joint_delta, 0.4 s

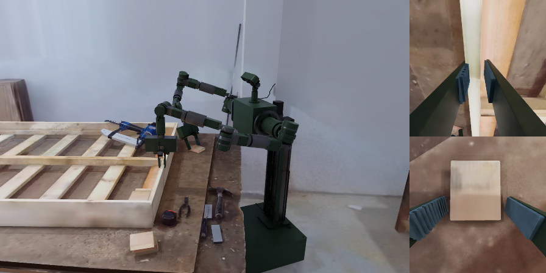R joints 18 65 -22 -97 129 61 -64, 358 -142 24, -23 37 -90, 85 52 0, 86. L joints -16 81 0 -42 -100 102 -103, 661 274 119, 1 -1 -100, 93 -36 1, 19. Camera 944 1677 788, -32 -88 -34, -94 34 0

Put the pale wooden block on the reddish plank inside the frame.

R495503499502499497498500 L500500500499500500500481
